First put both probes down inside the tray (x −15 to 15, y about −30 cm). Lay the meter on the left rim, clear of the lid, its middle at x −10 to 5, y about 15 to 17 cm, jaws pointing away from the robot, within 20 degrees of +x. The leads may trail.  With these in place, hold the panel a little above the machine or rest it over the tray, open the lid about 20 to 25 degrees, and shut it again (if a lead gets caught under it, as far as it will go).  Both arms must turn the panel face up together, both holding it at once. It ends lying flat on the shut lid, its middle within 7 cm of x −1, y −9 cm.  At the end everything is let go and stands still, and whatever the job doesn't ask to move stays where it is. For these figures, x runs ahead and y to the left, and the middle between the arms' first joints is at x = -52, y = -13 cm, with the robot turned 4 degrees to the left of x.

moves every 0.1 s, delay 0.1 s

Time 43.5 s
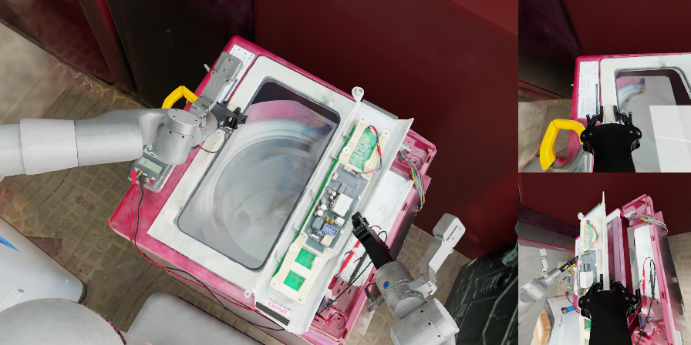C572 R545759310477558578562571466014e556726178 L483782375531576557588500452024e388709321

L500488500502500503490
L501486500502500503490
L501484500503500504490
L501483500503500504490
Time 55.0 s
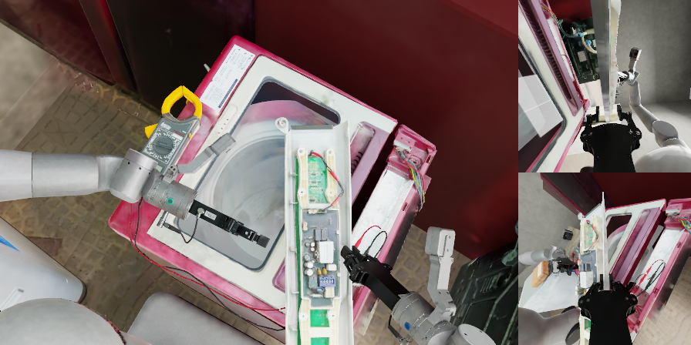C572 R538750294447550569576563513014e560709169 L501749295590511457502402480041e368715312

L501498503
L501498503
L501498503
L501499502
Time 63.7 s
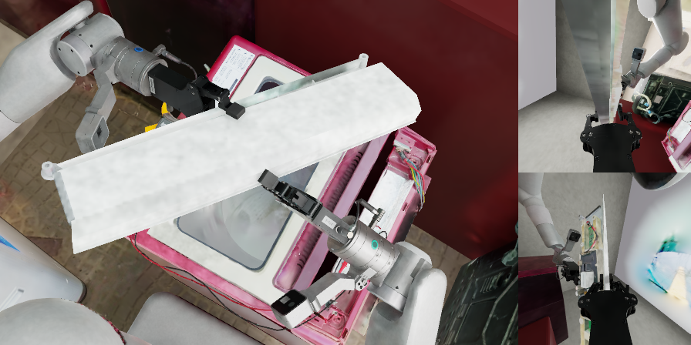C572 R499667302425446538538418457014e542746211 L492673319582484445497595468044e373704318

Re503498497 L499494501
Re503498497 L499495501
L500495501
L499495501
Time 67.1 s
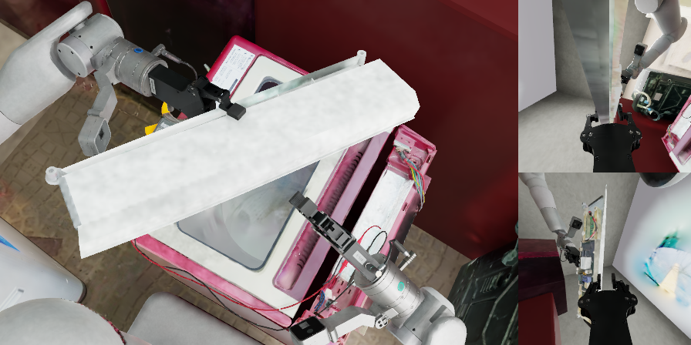C572 R513673295433447552528417452025e542746192 L492675320583487446497596471044e373705318

R522508488497511498500 L505523507504496502490
R518509490497510498500 L504521507504496501490
R520507489497512499500e493493468 L505527508506495502490
R523509487497513499500e492492465 L506534509507495504490
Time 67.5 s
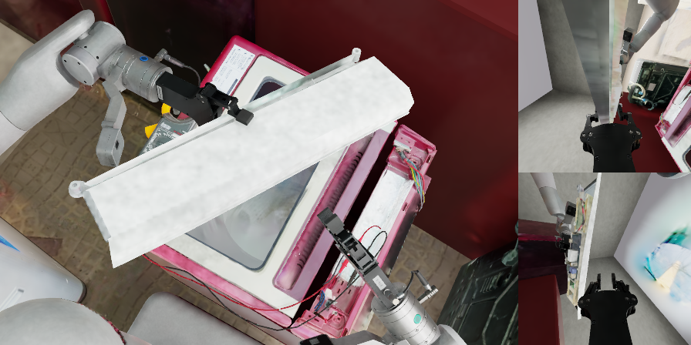C572 R522676290442451565518415451025e540745181 L495687323587494451495598479044e373710317

R513508492497507498500 L503517505503497501490
R514507492497507499500 L504517505503497501490
R519506489497511498500 L506525508506495502490
R523508487497513498500 L507534509507494504490
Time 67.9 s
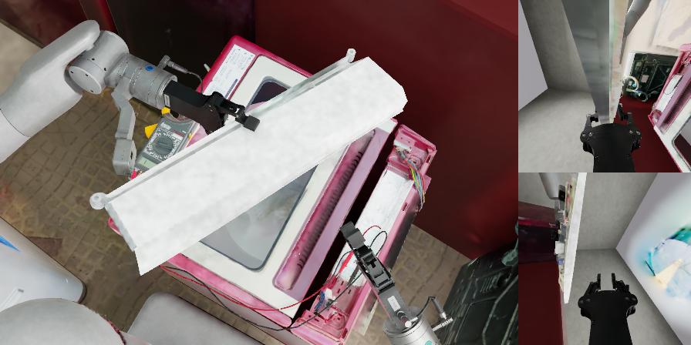C572 R529678286450455574509413452025e537743171 L497698326590502456492599486044e373713315

R514505492498507500500 L503517505504497501490
R512505494498506500500 L504517505504497501490
R515505492498509499500 L506524508506495502490
R518506490498510499500 L507534509506494504490
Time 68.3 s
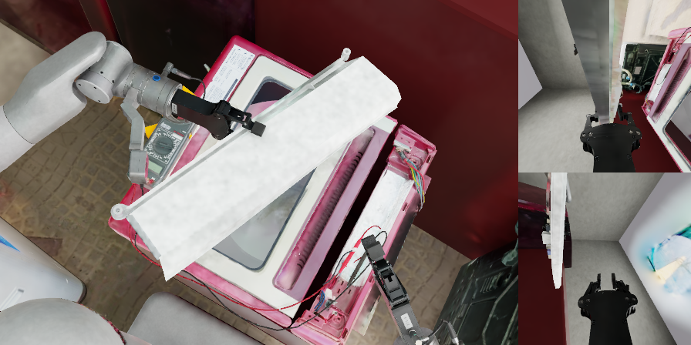C572 R536680283459458581502411455025e532743165 L499708329592509462488599494044e373716314

R511504493499506499500 L504518504503497501490
R507502496499504499500 L504517505503497501490
R506501497499503500500 L506524508506495502490
R506501496499503500500 L507534509507494503490
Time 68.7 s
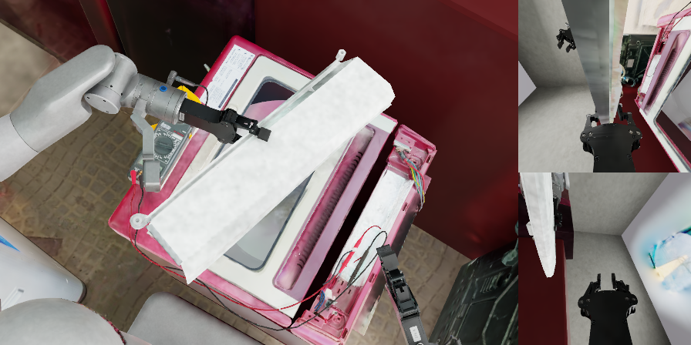C572 R540682281466460585497410456025e528743162 L501719331594515469484599501044e373720313

R504501497 L505518504504497501490
L505517504504497501490
L506525508506495502490
L507534509506494504490
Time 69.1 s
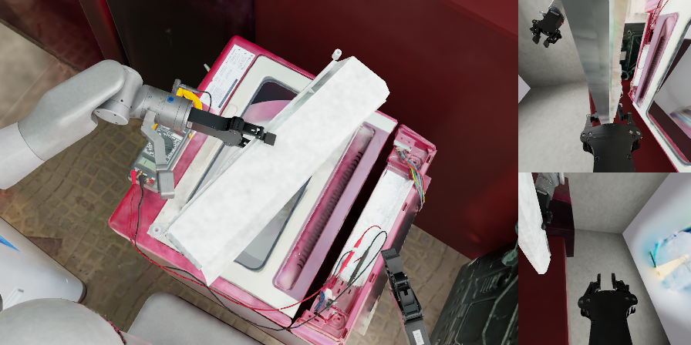C572 R541682280468460586496410457025e527743161 L503730334595521476480598508044e374723311

L505518504503497502490
L505519504503497501490
L506527507506495502490
L505535508506495503490
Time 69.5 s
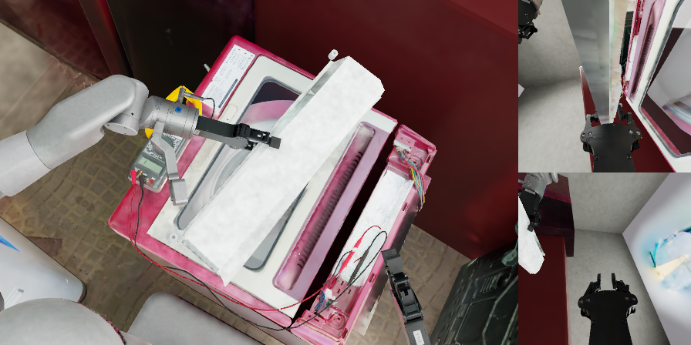C572 R541682280468460586496410457025e527743161 L505741337595526484476596514044e375726310

L505533504504497502490
L504534504503497502490
L503529502502498501490
L502527501
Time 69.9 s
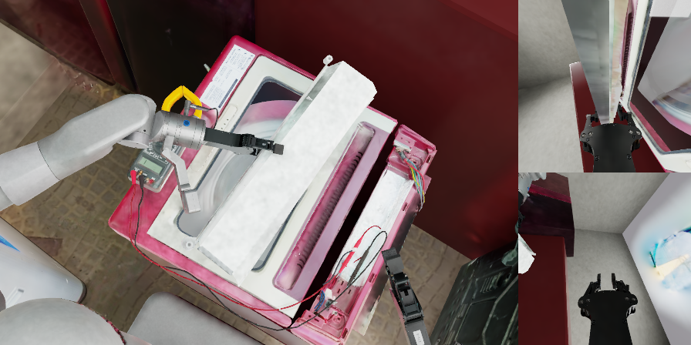C572 R541682280468460586496410457025e527743161 L507754339595530490472594519044e376730308

L502525500
L501525500
L501514500
L500510500e501499501
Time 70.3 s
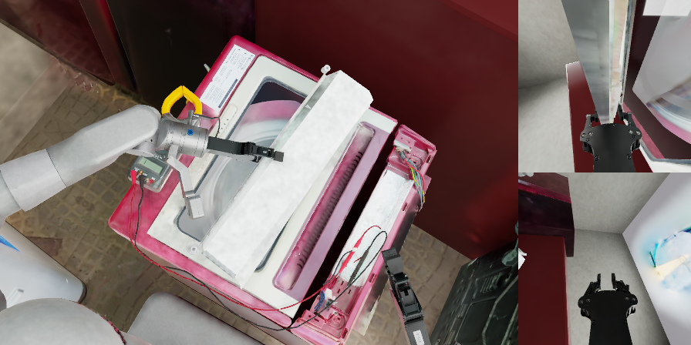C572 R541682280468460586496410457025e527743161 L507764340595530490472594519044e378733306

L501510500e501499501
L500512501
L501508502
L501505500
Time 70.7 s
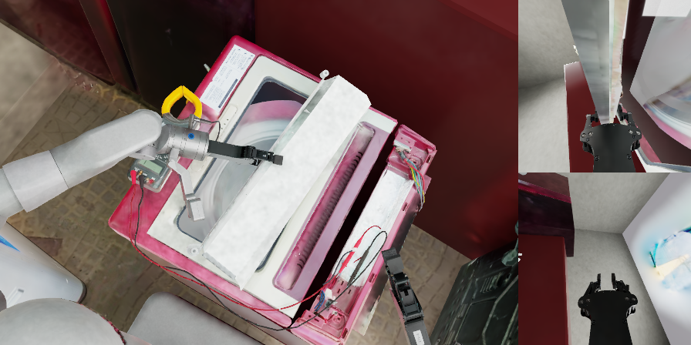C572 R541682280468460586496410457025e527743161 L507769340595530490472594519044e378733306

L501506500
L501506500
L501506500
L501503500
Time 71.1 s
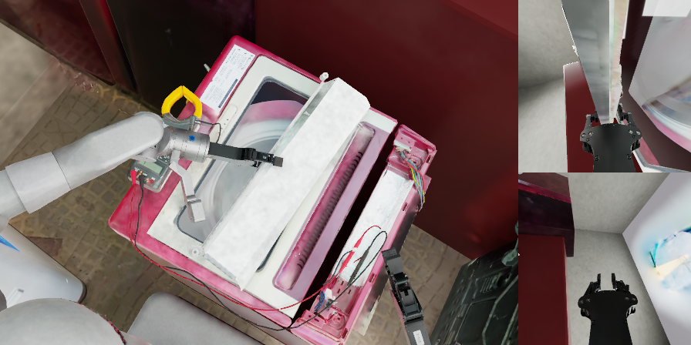C572 R541682280468460586496410457025e527743161 L507771339595530490472594519044e379734306

L501502500
L501502501
hold
hold
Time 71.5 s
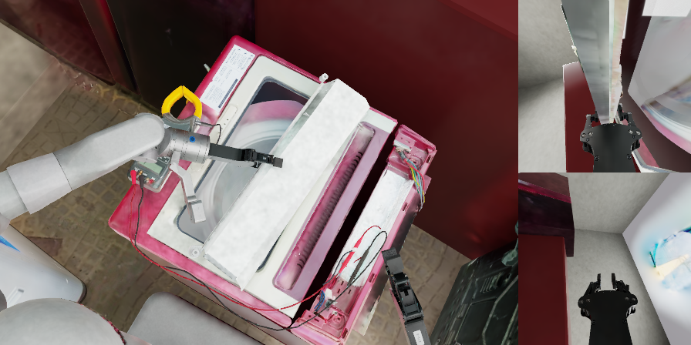C572 R541682280468460586496410457025e527743161 L507773340595530490472594519044e380734306

hold
hold
hold
L501499500500500500528
L500499500500500500528
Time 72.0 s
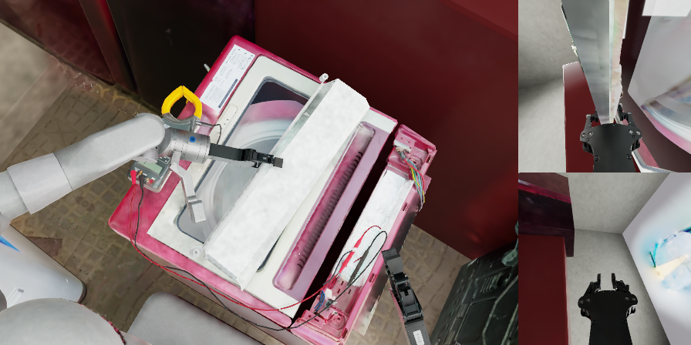C572 R541682280468460586496410457025e527743161 L507773340595530490472594519045e380734306

L500500500500500500524
L499502501500499501507
L499503501
L498502500
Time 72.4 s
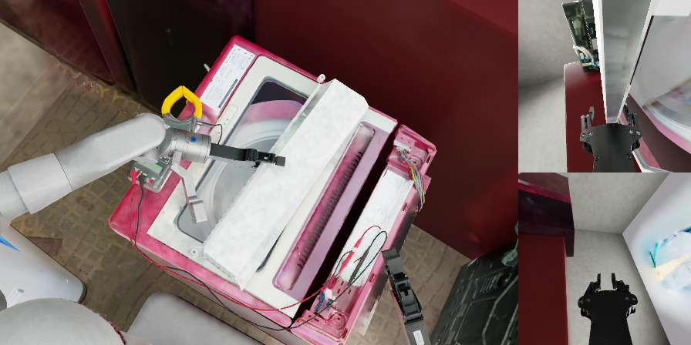C572 R541682280468460586496410457025e527743161 L508772339595530491472594518070e380734306

L498502500
L496502501
L493502501
L486502501
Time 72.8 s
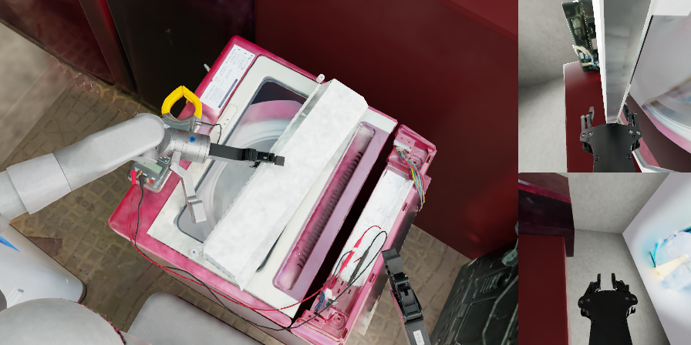C572 R541682280468460586496410457025e527743161 L507772340595530491472594518070e379734306

L481502501
L477500502
L474498502
L475487501
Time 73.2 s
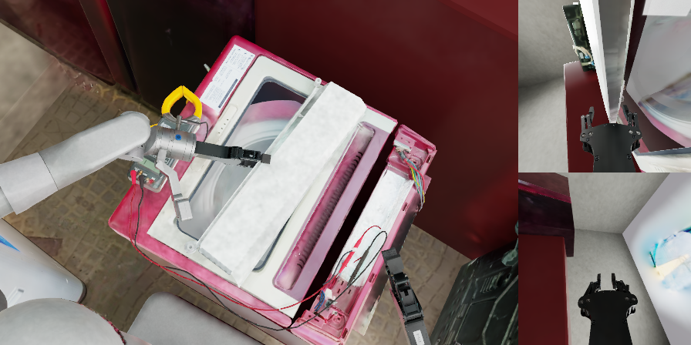C572 R541682280468460586496410457025e527743161 L499771341595530491472594518070e373732305

L477479501
L480467501
L482461501
L484460502
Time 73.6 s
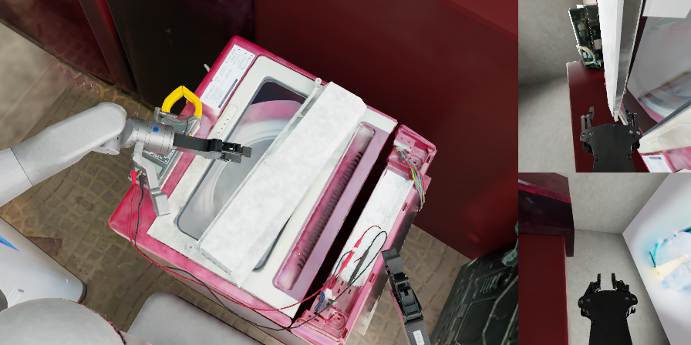C572 R541682280468460586496410457025e527743161 L490761341595530491472594517070e364726304

L486464502
L490475501
L494483500
L497493499
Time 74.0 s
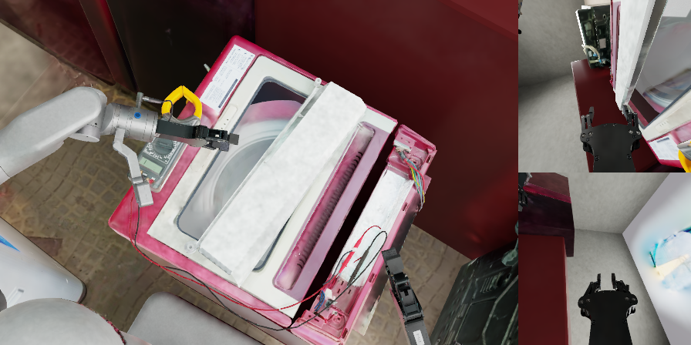C572 R541682280468460586496410457025e527743161 L485748342595530491472594518070e359720304

L499498499
hold
hold
hold
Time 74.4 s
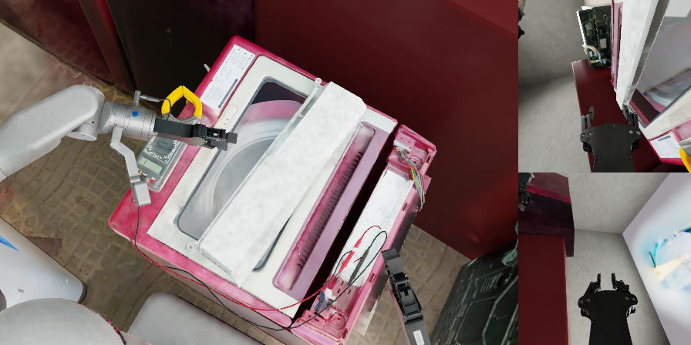C572 R541682280468460586496410457025e527743161 L485747342595530491472594518070e358720304

hold
hold
hold
hold
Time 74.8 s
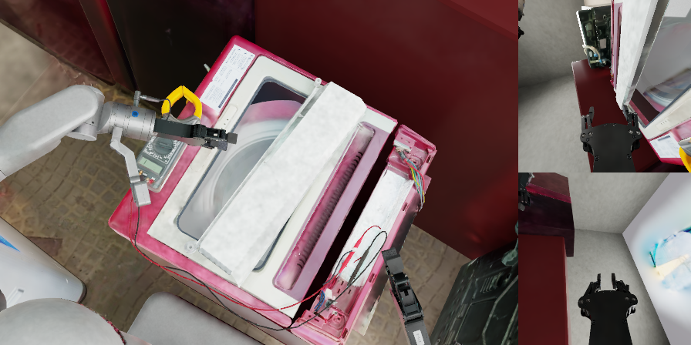C572 R541682280468460586496410457025e527743161 L485747342595530491472594518070e358720304

hold
hold
hold
hold
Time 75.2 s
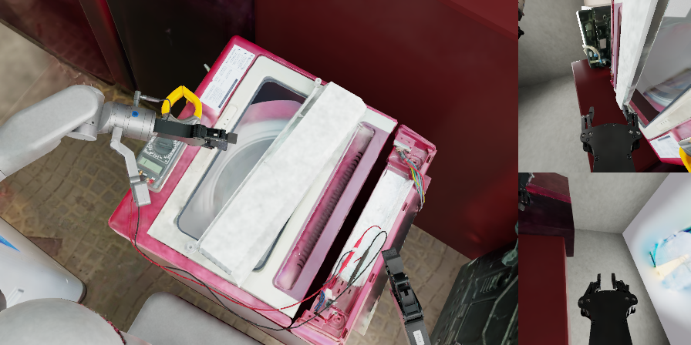C572 R541682280468460586496410457025e527743161 L485747342595530491472594518070e358720304

hold
hold
hold
hold
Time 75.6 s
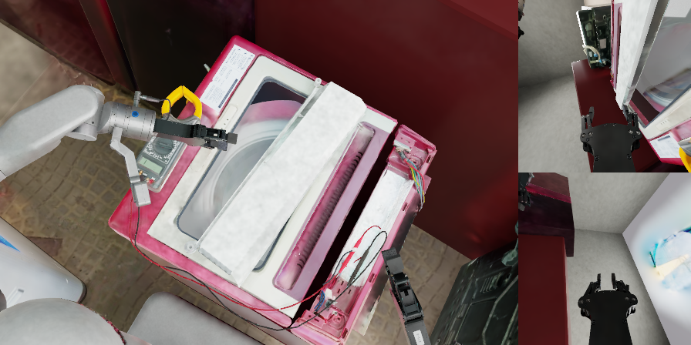C572 R541682280468460586496410457025e527743161 L485747342595530491472594518070e358720304

done
